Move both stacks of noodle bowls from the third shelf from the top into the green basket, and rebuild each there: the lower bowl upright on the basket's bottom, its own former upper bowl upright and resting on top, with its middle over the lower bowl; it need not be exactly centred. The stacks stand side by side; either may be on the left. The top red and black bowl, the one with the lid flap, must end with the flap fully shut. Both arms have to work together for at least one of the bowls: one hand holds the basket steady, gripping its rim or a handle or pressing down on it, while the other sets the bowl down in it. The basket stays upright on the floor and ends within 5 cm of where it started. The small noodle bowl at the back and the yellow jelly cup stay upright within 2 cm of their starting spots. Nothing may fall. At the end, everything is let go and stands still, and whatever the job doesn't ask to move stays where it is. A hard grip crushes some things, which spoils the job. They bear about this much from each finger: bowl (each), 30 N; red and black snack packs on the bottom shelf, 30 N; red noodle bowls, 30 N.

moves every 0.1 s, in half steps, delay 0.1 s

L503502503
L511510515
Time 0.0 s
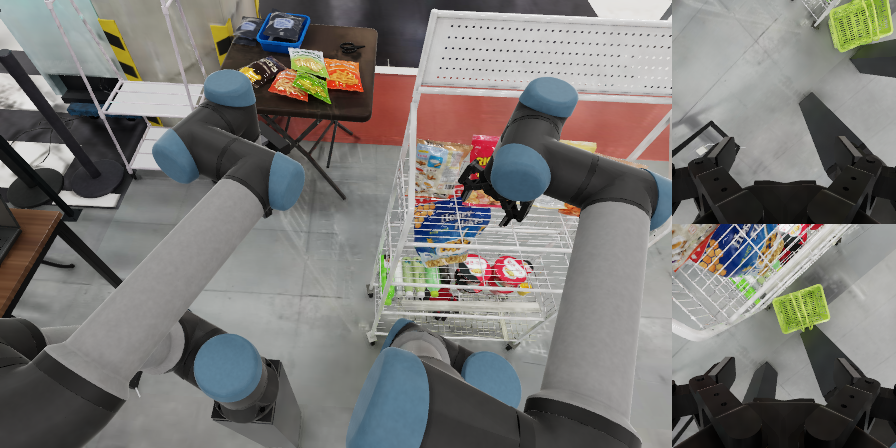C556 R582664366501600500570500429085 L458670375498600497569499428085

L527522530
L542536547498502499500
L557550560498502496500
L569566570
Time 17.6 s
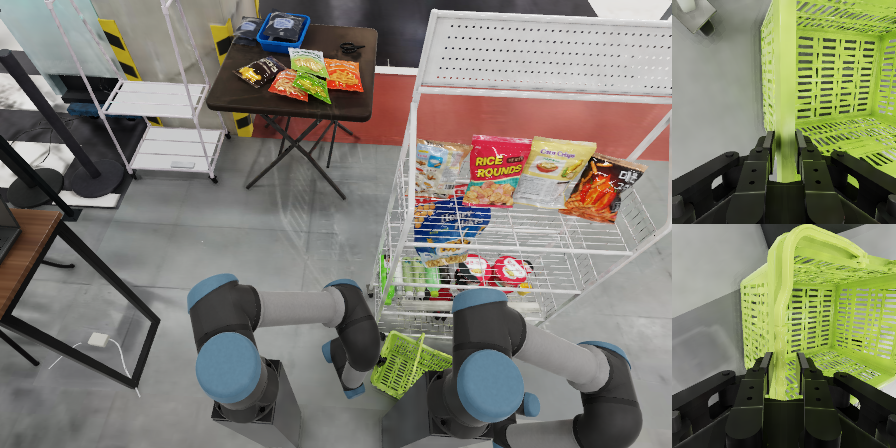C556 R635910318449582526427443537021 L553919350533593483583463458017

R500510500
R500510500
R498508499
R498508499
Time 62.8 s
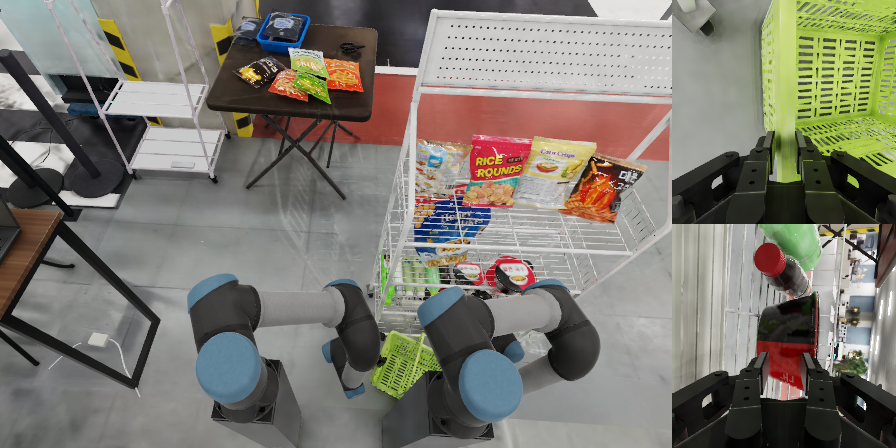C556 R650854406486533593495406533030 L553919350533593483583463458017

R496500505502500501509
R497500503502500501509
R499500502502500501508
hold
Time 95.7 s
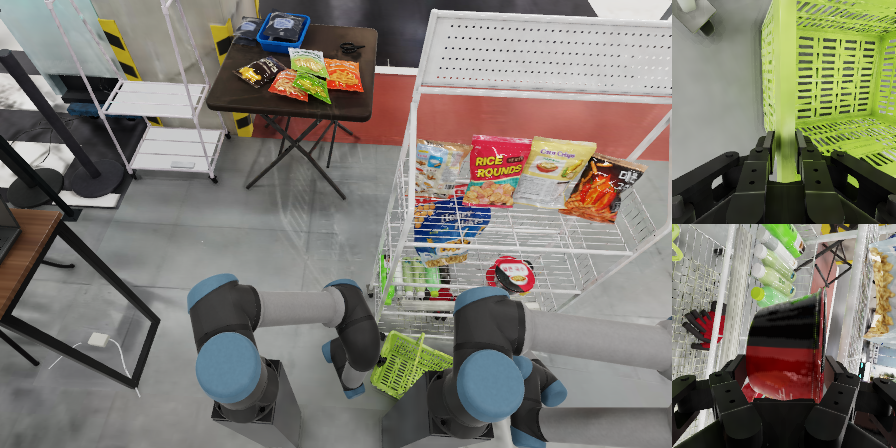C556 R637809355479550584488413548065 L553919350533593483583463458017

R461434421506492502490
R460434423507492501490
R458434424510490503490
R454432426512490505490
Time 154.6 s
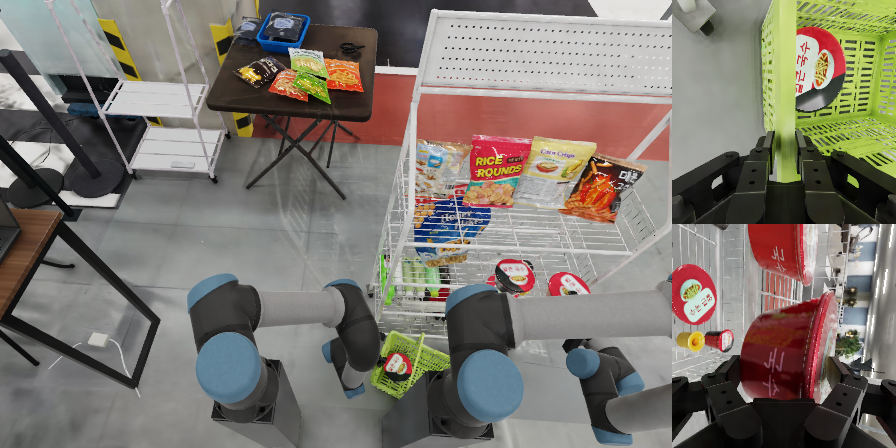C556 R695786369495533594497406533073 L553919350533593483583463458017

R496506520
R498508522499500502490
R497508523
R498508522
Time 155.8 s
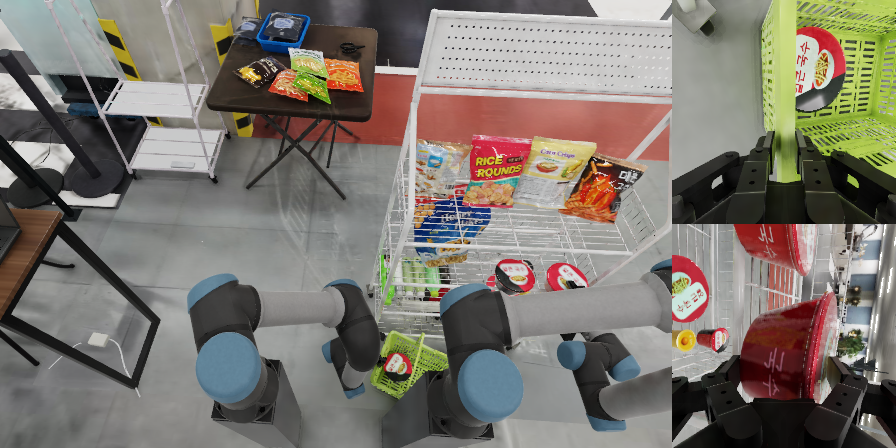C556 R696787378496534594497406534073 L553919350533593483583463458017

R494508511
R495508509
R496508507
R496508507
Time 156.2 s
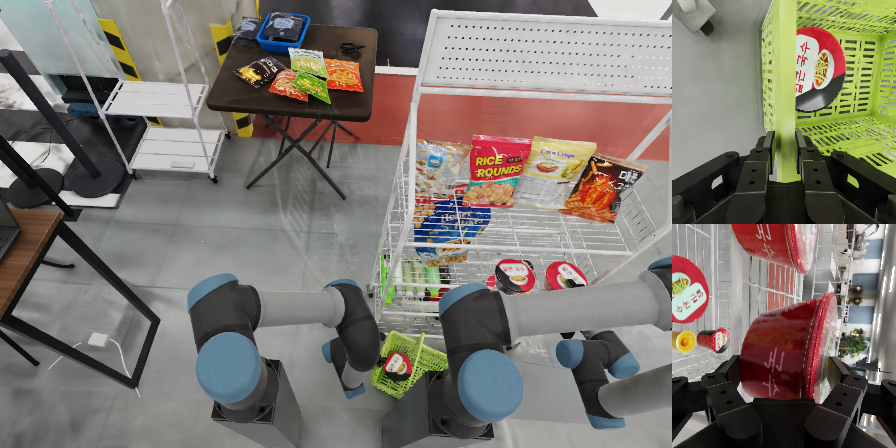C556 R696787379496535593498406535073 L553919350533593483583463458017

R495508509
R494508508
R495508509
R495508509
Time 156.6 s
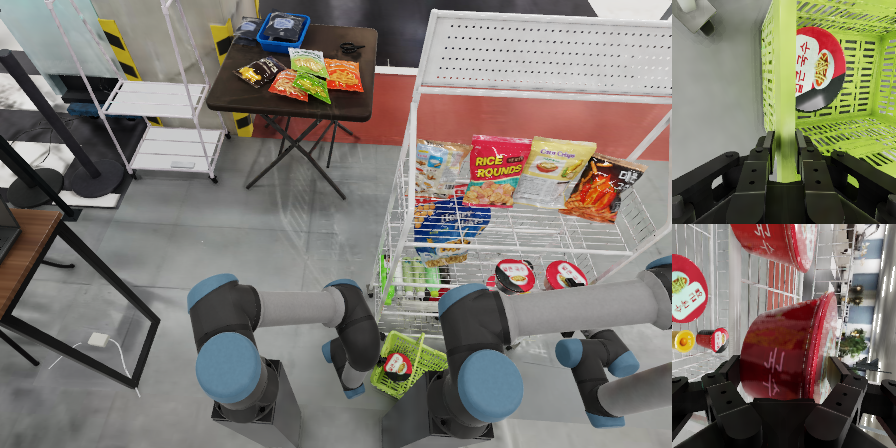C556 R697787380496535593498406535073 L553919350533593483583463458017

R495508509
R494508508
R494508508
R494508508
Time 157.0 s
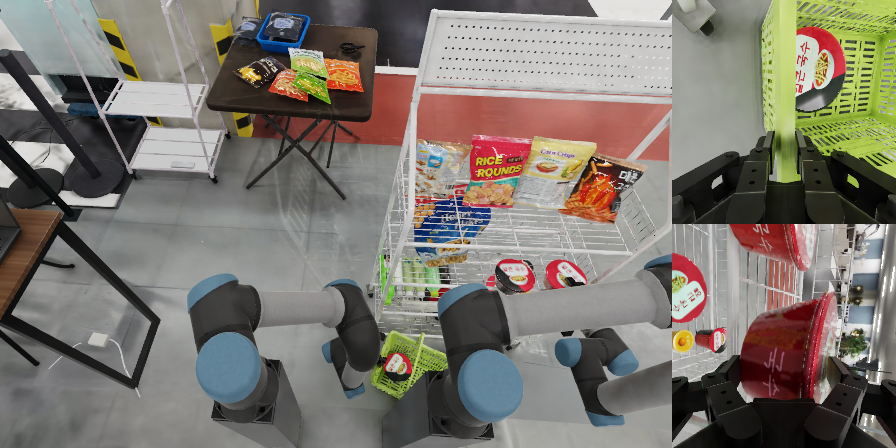C556 R697787381496535593498406535073 L553919350533593483583463458017

R496508507
R495508506
R495508503
R493506502
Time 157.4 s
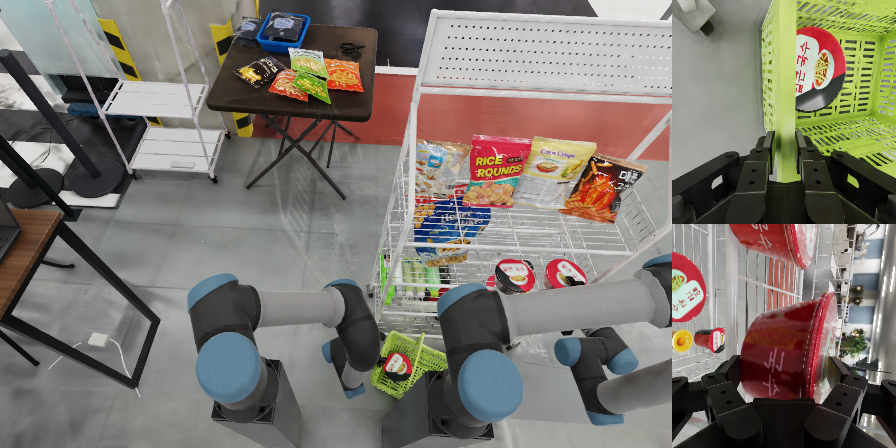C556 R697787382496535593497406535073 L553919350533593483583463458017

R493506502
R493506502
R496504502
R496502502
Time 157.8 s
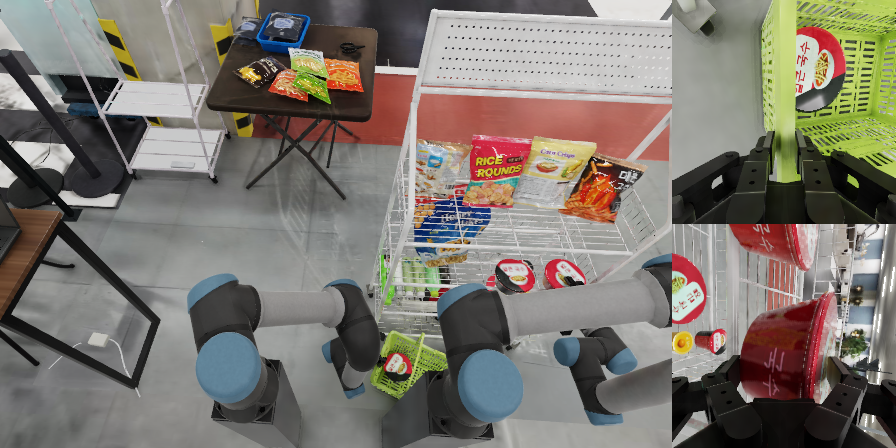C556 R696788382495535593498406535073 L553919350533593483583463458017

R497502500
hold
hold
hold
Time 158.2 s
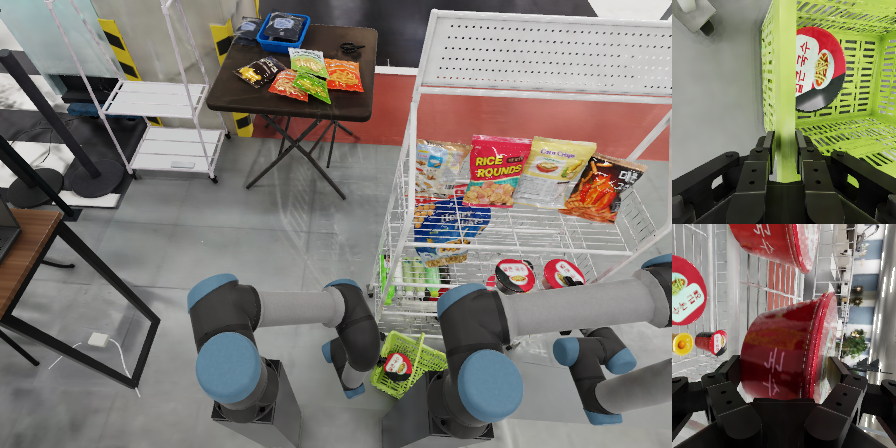C556 R696788382495535593498406535073 L553919350533593483583463458017

hold
R502502501
R502504501
R500506503
R500506503
R500504503
R500504503
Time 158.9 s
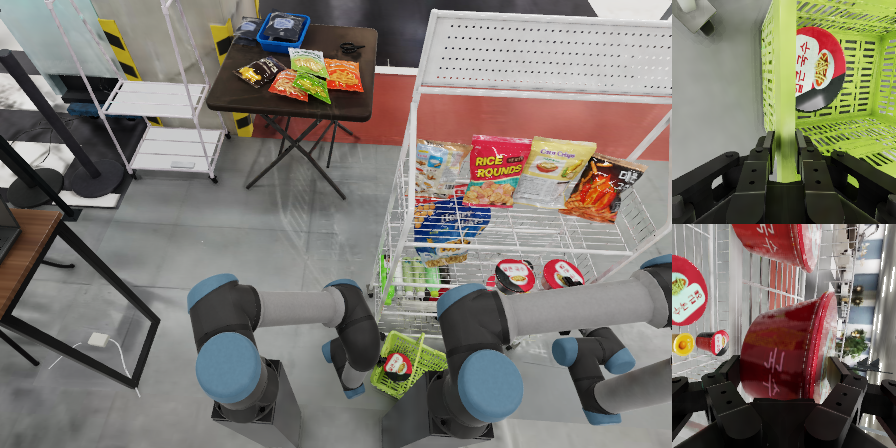C556 R696789382495535593498406535073 L553919350533593483583463458017

R500504503
R500504503
R500504503
R500504503
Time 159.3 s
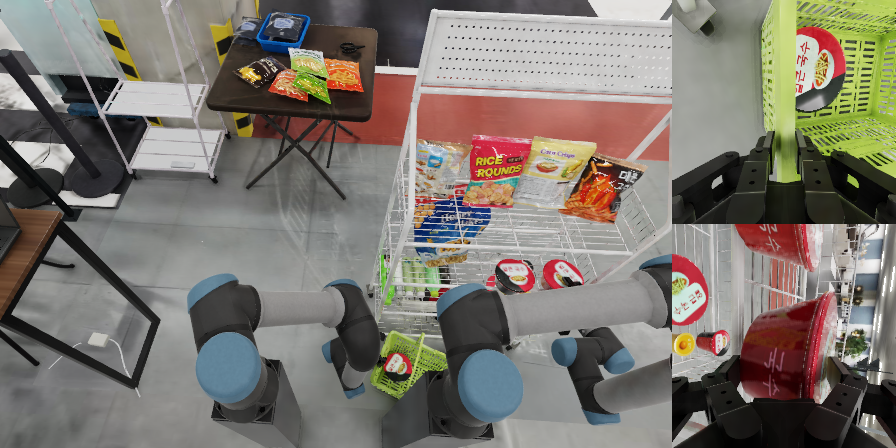C556 R696790383495535593498406535073 L553919350533593483583463458017

R500506503
R500506503
R500506503
R500504503
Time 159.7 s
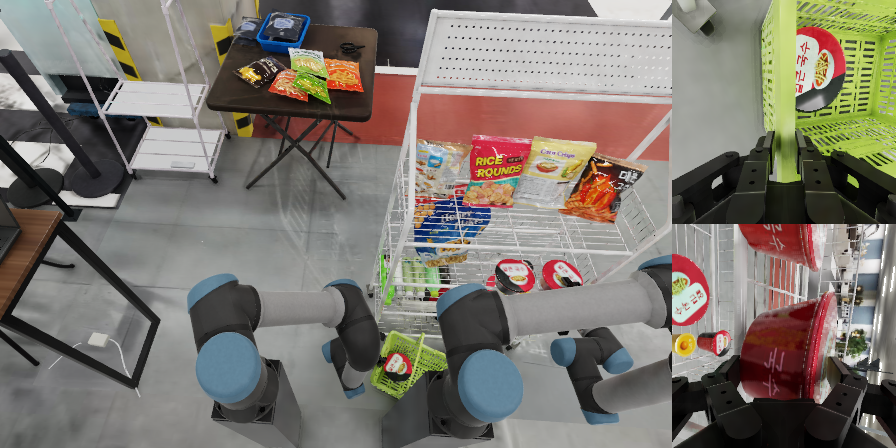C556 R696791383495535593498406535073 L553919350533593483583463458017

hold
R500502503
R500504503
R499504504
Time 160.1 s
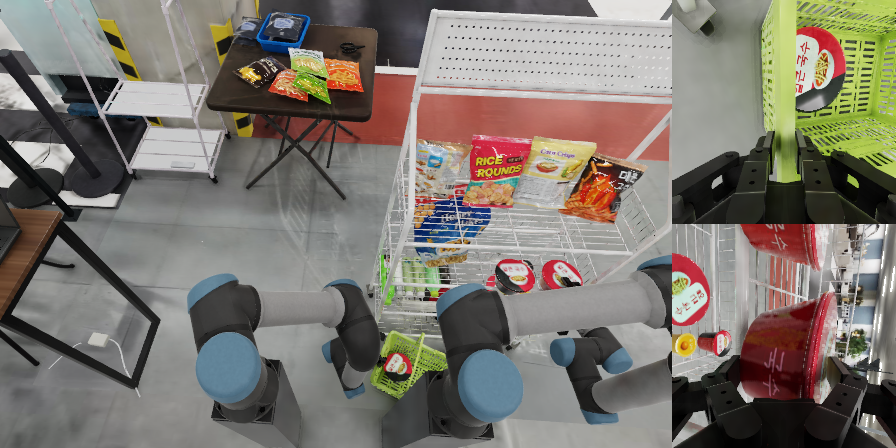C556 R696792383495535593498406535073 L553919350533593483583463458017

R499506504
R500504503
R500506503
hold
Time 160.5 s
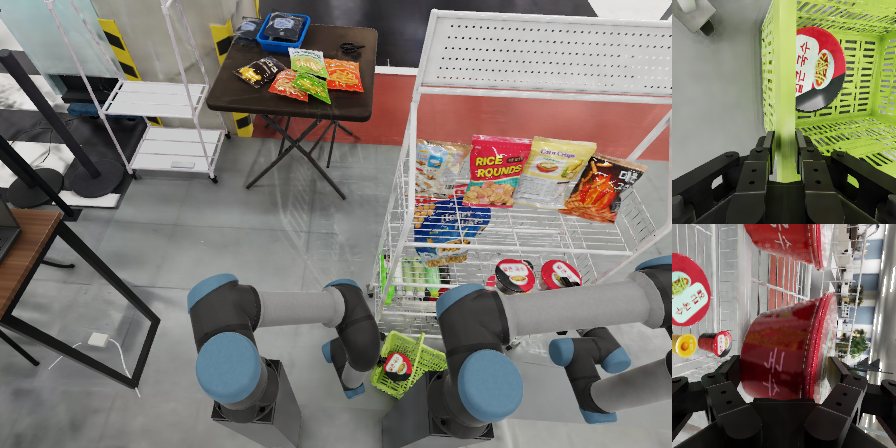C556 R696793384495535593498406535073 L553919350533593483583463458017

R500504500
R500504500
hold
hold
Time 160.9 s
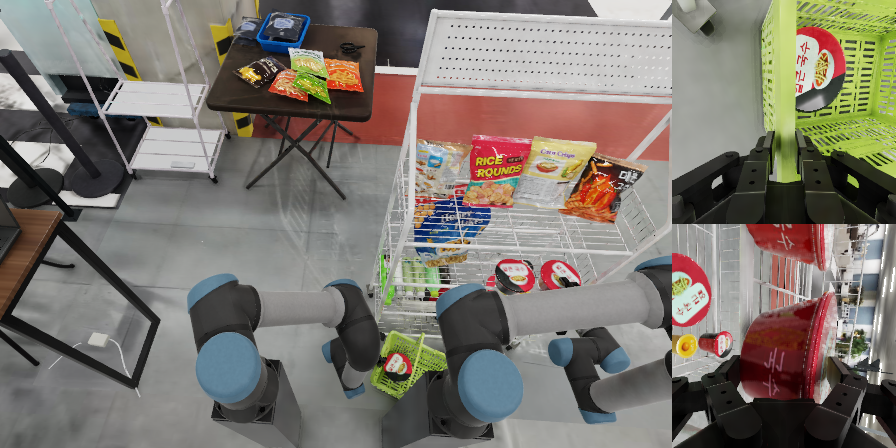C556 R696793384495535593498406535073 L553919350533593483583463458017

R500502500
R500504500
R500506500
R500504500
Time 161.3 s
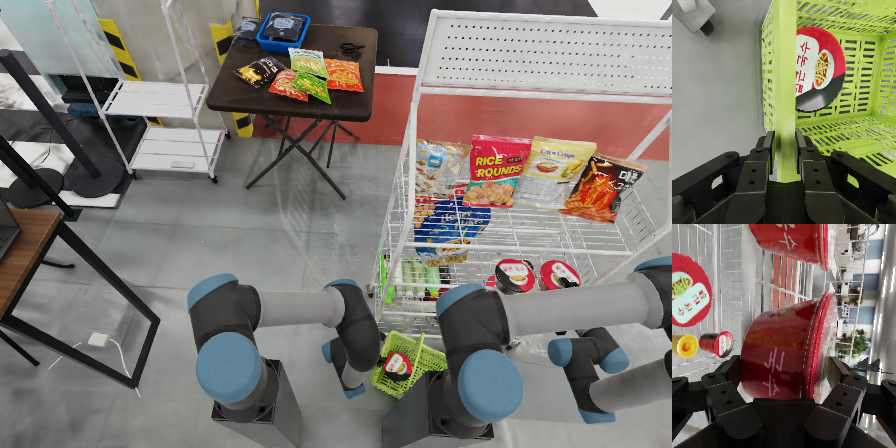C556 R696794384495535593498406535073 L553919350533593483583463458017

R500504500
R500504500
R503504500
R500500500
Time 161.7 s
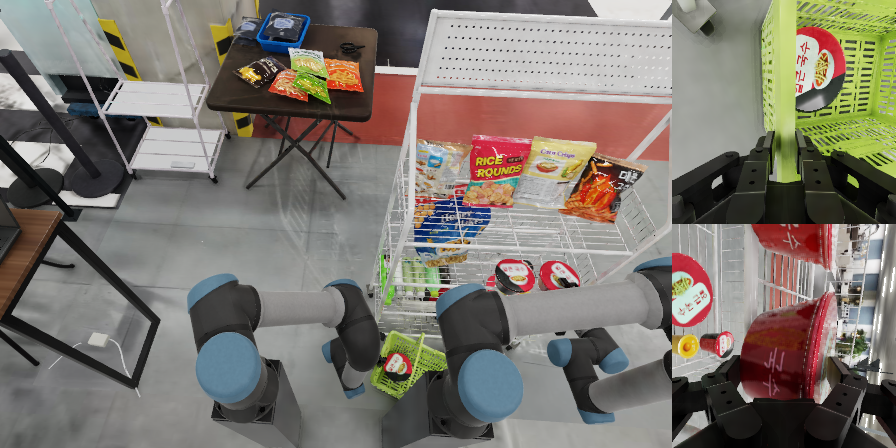C556 R696794384495535594498406535073 L553919350533593483583463458017

hold
hold
hold
hold
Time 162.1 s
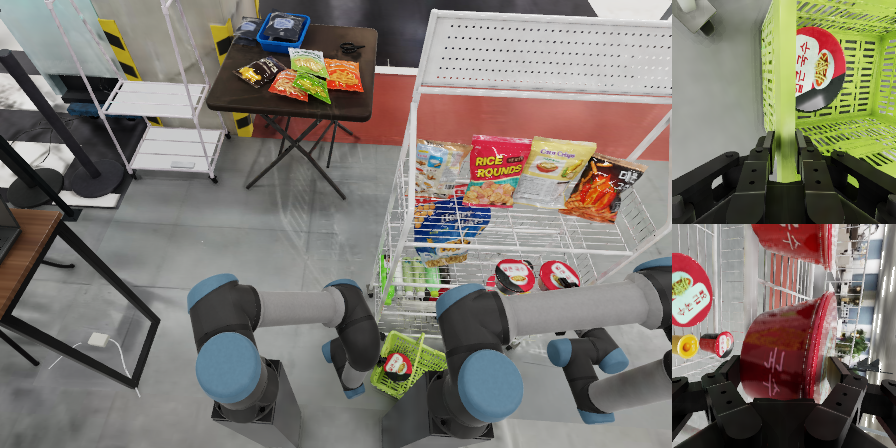C556 R696794384495535594498406535073 L553919350533593483583463458017

R500500500500500500514
R500500500500500500507
R500500500500500500507
hold
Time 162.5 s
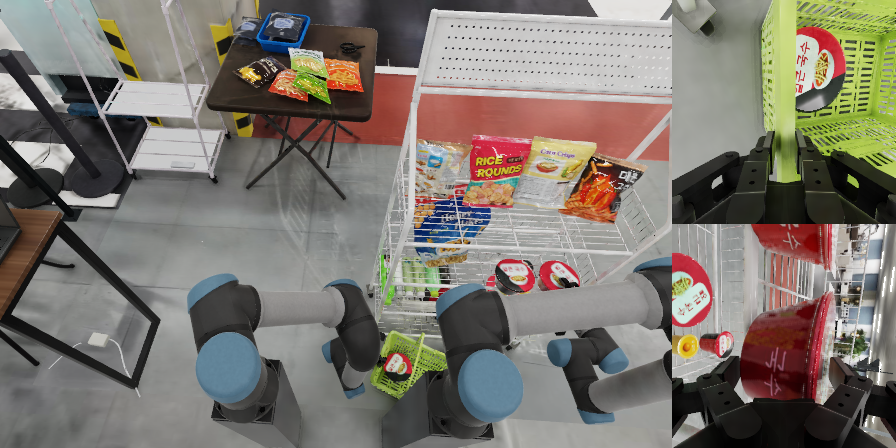C556 R696795384495535594498406535080 L553919350533593483583463458017

hold
hold
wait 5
R502500501500500500506
R502500501500500500506
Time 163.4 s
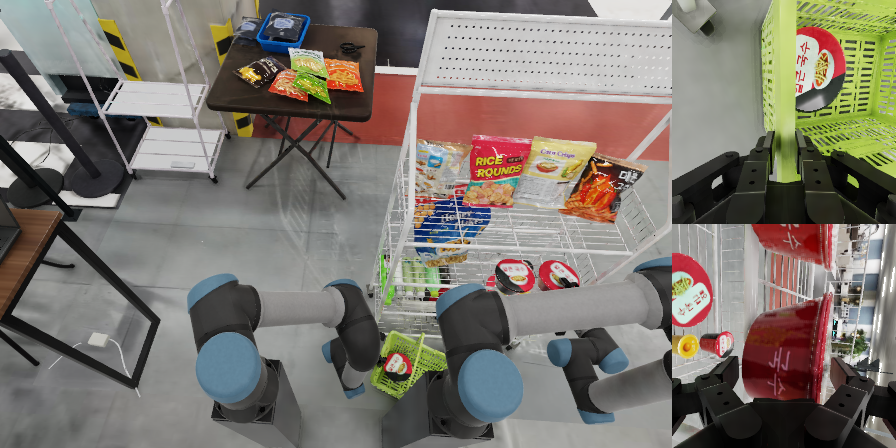C556 R696795384495535594498406535080 L553919350533593483583463458017

R500500500500500500505
hold
hold
hold
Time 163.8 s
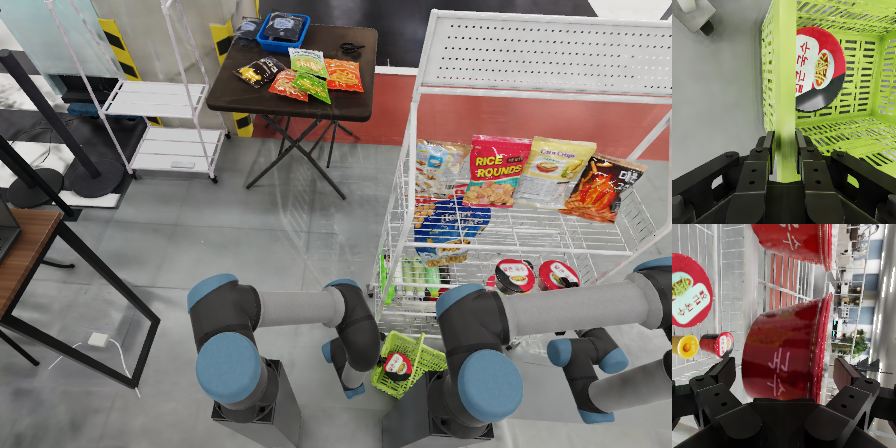C556 R696795384495535594498406535085 L553919350533593483583463458017

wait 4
R502496491
R502490481
R503484471
R504480467
R504466454
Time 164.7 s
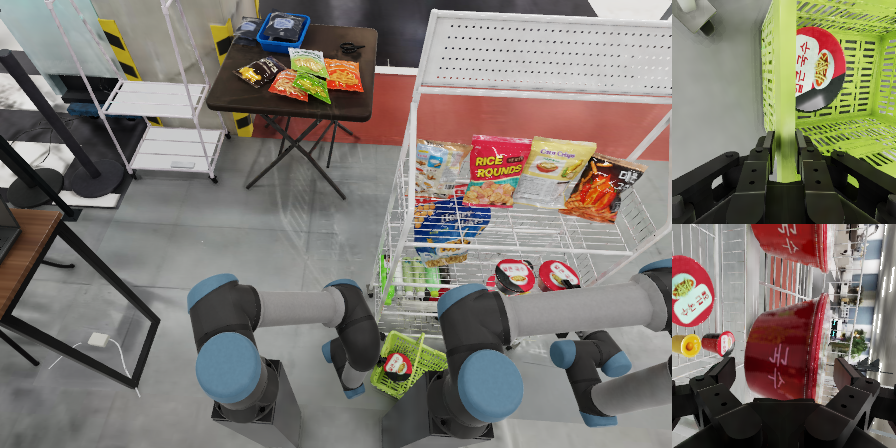C556 R696793381495535594498406535085 L553919350533593483583463458017

R504454444503502500500
R504448441504502498500
R505450447506502499500
R504468467
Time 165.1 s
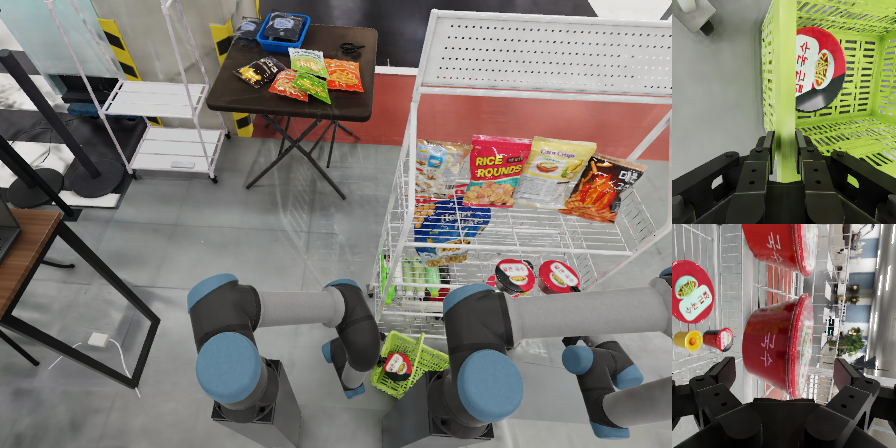C556 R696786371496533594499406533085 L553919350533593483583463458017

R504482485
R501496498
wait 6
R503514500
R507556504
R508616506500496500500
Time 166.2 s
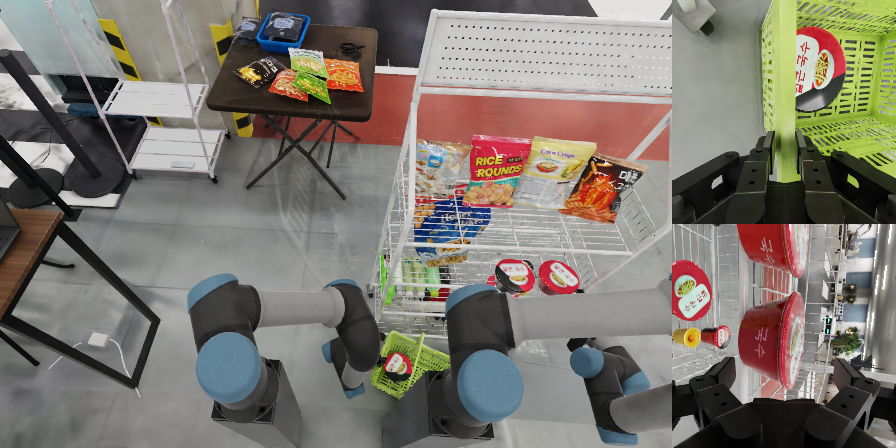C556 R697785368496532595498405532085 L553919350533593483583463458017

R500674510500494500500
R484712513497490500500
R460732517497490500500
R441730519496490502500
